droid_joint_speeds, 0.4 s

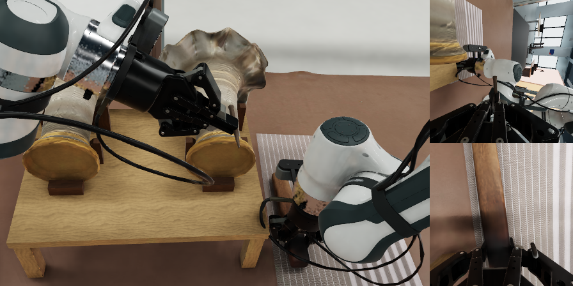R joints 3 21 22 -139 -24 158 51, 422 -297 18, 2 -2 -100, -7 -100 2, 42. L joints -42 17 -5 -103 -81 134 13, 421 -115 375, -15 -90 -42, 2 -43 90, 6. Camera -13 -26 812, 67 -11 -74, -7 -99 9

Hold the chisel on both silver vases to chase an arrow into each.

[0.00, 0.00, 0.00, 0.00, 0.00, 0.00, 0.00, 0.36, 0.00, 0.00, 0.00, 0.00, 0.00, 0.00, 0.00, 1.00]
